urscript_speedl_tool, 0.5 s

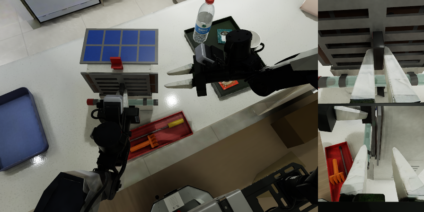R 31 497 286, -97 25 0, 0 0 100, 30. L -107 519 247, 1 17 99, 100 0 -1, 12. Camera 717, 0 93 38, 100 0 0

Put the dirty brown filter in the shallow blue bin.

speedl(in_tool([-0.001, -0.001, -0.001, -0.01, 0.00, -0.01]), a=5) # right
rq_move(178) # right
speedl(in_tool([0.000, 0.000, 0.000, 0.00, 0.00, 0.00]), a=5) # left
rq_move(255) # left
